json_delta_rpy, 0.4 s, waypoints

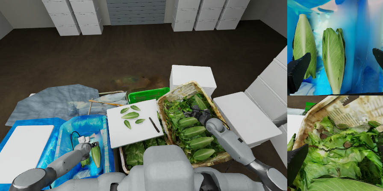R 541 -316 670, 79 23 -57, 29 -96 1, 100. L 336 511 485, 37 15 -92, 34 -94 -2, 88. Camera -46 71 1622, 62 -2 -78, -5 -100 -1

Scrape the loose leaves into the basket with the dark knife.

{"left": {"position": {"x": 58.7, "y": -147.7, "z": 9.4}, "rotation": {"roll": -1.2, "pitch": -0.1, "yaw": -1.9}, "grip": 0.71}}
